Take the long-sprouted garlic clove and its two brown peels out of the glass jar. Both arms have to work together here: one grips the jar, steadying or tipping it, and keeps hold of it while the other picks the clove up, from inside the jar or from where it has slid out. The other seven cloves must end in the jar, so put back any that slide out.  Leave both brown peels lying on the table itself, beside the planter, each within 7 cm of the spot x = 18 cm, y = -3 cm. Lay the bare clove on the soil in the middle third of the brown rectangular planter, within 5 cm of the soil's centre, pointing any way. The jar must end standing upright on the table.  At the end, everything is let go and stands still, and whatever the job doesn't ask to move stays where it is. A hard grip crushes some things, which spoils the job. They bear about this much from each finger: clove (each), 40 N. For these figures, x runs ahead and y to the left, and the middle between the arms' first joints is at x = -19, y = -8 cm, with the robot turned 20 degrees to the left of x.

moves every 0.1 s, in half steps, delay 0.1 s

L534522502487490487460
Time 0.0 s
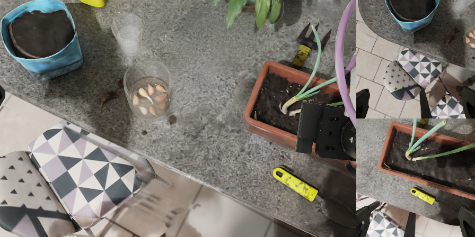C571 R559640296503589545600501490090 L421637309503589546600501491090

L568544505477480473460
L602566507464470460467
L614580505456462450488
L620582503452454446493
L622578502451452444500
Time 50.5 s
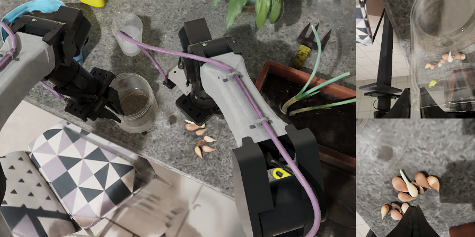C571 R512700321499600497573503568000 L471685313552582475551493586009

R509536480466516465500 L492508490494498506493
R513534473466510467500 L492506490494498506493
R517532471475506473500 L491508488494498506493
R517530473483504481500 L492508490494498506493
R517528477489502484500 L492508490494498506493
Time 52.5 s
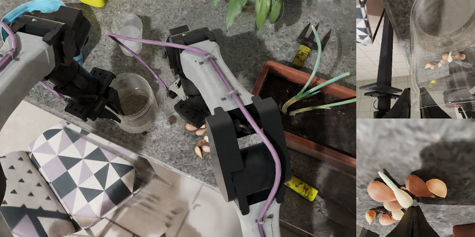C571 R517710318519595477572502569000 L471685313552582475551493586009

R521482483494484490525 L492508490494498506493
R519472485496472492525 L492508490494498506493
R519476485496474494517 L492508490494498506493
R519480485498482494500 L492506490494498506493
R517482487500490494500 L492508490494498506493
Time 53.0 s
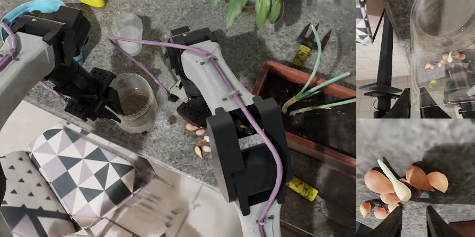C571 R518709317522595476566504575024 L471685313552582475551493586009

R516484489500494494500 L492508490494498506493
R514484493502494494500 L492508490494498506493
R514484495502496494500 L492508490494498506493
R514484493502496494500 L492508490494498506493
R512486495502496494500 L492508490494498506493
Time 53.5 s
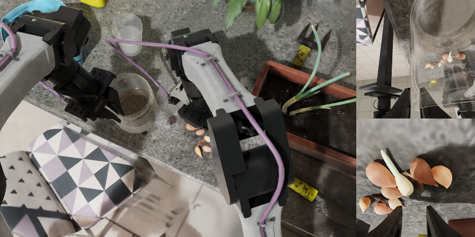C571 R519708316523594477564503576024 L471685313552582475551493586009

R508492496 L492508490494498506493
R504498498 L492508490494498506493
R502502496 L492506490494498506493
R500502496 L492508490494498506493
R500502496 L492508490494498506493
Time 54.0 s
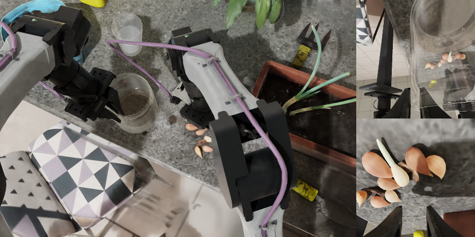C571 R521707316525594478564501577024 L471685313552582475551493586009

R500502496 L492508490494498506493
R500502496 L492508490494498506493
R498502496 L492508490494498506493
R498502496 L492508490494498506493
L492506490494498506493
L492508490494498506493
L492508490494498506493
R482496509508522504537 L492508490494498506493
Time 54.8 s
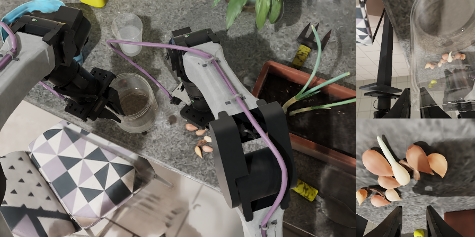C571 R521707316525594478563501577024 L471685313552582475551493586009

R467492518518544505537 L492506490494498506493
R453488526528568509521 L492508490494498506493
R444484537539582510500 L492508490494498506493
R448484538545588512500 L492508490494498506493
R454482536547588514500 L492508490494498506493
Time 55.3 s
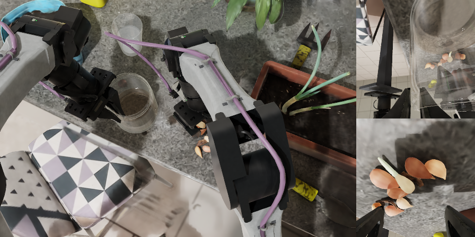C571 R515707317519596481585494553062 L471685313552582475551493586009

R465486528547586514500 L492508490494498506493
R471492527547586514500 L492506490494498506493
R475498529547586514500 L492508490494498506493
R475500531549586514500 L492508490494498506493
R476500535549582514500 L492508490494498506493
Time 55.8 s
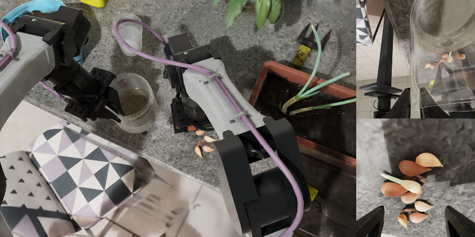C571 R513706315510599495599490505062 L471685313552582475551493586009

R478496537549578514500 L492508490494498506493
R480492541545566512500 L492508490494498506493
R486490543539556510500 L492506490494498506493
R488488545532540507500 L492508490494498506493
R492488540524526505500 L492508490494498506493
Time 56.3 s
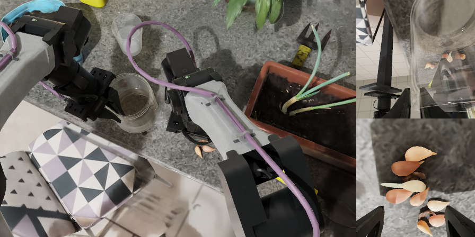C571 R511708315508599508595495469062 L471685313552582475551493586009

R494486536520516503500 L492508490494498506493
R495486530516510503500 L492508490494498506493
R495486528516506503500 L492508490494498506493
R495486526514506503500 L492508490494498506493
R497488524512504501500 L492508490494498506493
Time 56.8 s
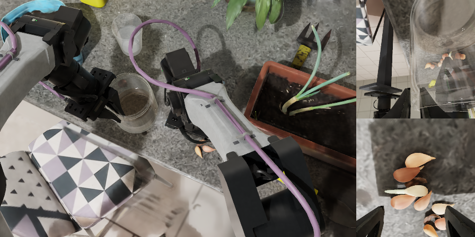C571 R511707317507599511593498463062 L471685313552582475551493586009

R499492518508502502500 L492508490494498506493
R498496510 L492508490494498506493
R498496506 L492508490494498506493
R500498504 L492508490494498506493
L492506490494498506493
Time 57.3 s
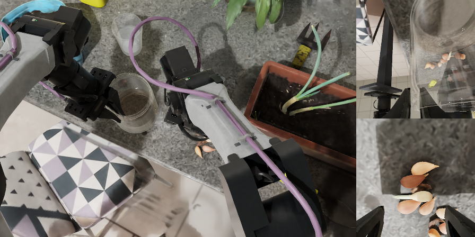C571 R511706319507599515593499462062 L471685313552582475551493586009

L492508490494498506493
R501504512490498504495 L492508490494498506493
R499510520478496509495 L492508490494498506493
R499520520478496509495 L492508490494498506493
R504546502478496505500 L492508490494498506493
R507560474476496501500 L492508490494498506493
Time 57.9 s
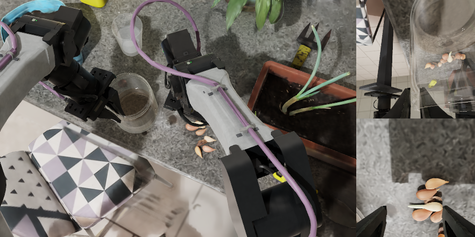C571 R510704326503599515593503462055 L471685313552582475551493586009

R503558472480494501500 L492508490494498506493
R501554476484496501500 L492508490494498506493
R501552478484496501500 L492508490494498506493
R501550476486496501500 L492508490494498506493
R499546474486496501500 L492508490494498506493
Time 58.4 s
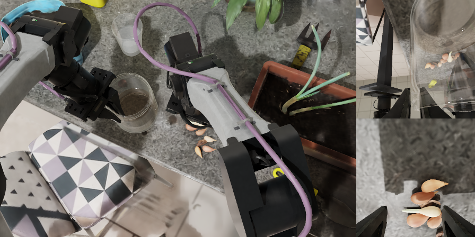C571 R510708325503599511593501463055 L471685313552582475551493586009

R497540468488498501500 L492508490494498506493
R495536468488498501500 L492508490494498506493
R497532472488498501500 L492508490494498506493
R495526478490498502500 L492508490494498506493
R493524482492498502495 L492508490494498506493
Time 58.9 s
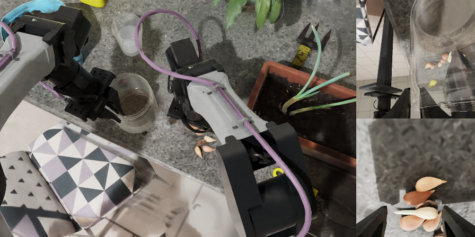C571 R511710323504599509593500463055 L471685313552582475551493586009

R493524482492498502495 L492508490494498506493
R493522482490498502495 L492508490494498506493
R493520482490498502495 L492508490494498506493
R495520484492498502495 L492508490494498506493
R497520486492498500500 L492508490494498506493
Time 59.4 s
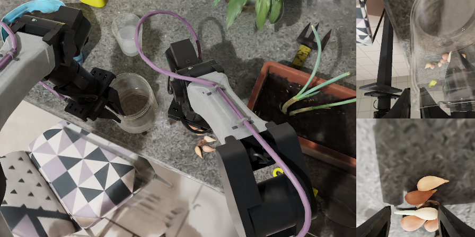C571 R510710322502600509593501463046 L471685313552582475551493586009

R499518488494498500500 L492506490494498506493
R500512492 L492508490494498506493
R500512494 L492508490494498506493
R500512494496500498495 L492508490494498506493
R500512494496500498495 L492506490494498506493
R500512494496500498495 L492508490494498506493
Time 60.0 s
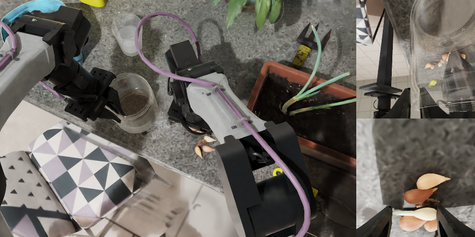C571 R510711322503600508593501463045 L471685313552582475551493586009

R500510496496500500508 L492508490494498506493
R500510496 L492508490494498506493
R500506496 L492508490494498506493
R500502496 L492508490494498506493
R500490496 L492508490494498506493
R500480496 L492508490494498506493
R500462496 L492508490494498506493
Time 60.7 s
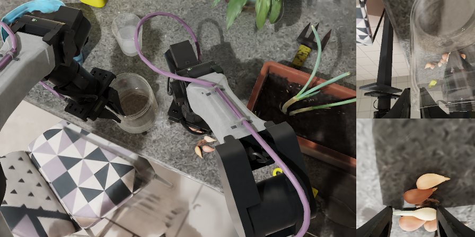C571 R510711322503600508593500463044 L471685313552582475551493586009

R500444496 L492506490494498506493
R500434500 L492506490494498506493
R500428506 L492508490494498506493
R500432508506500500508 L492508490494498506493
R500436510508500500500 L492506490494498506493
